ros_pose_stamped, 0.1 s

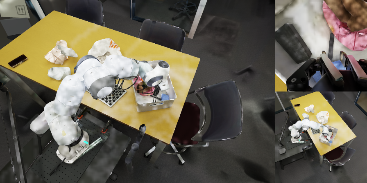R 579 -294 63, -1 1 -100, 99 12 -1, 36. Camera -62 -489 1123, 47 26 -84, 52 -86 2
pose: {position: {x: 0.5790, y: -0.2944, z: 0.0630}, orientation: {x: -0.663, y: -0.749, z: 0.001, w: 0.006}}
gripper: {position: 0.0359}

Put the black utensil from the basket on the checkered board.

pose: {position: {x: 0.5817, y: -0.2973, z: 0.0274}, orientation: {x: -0.664, y: -0.748, z: 0.001, w: 0.005}}
gripper: {position: 0.0362}
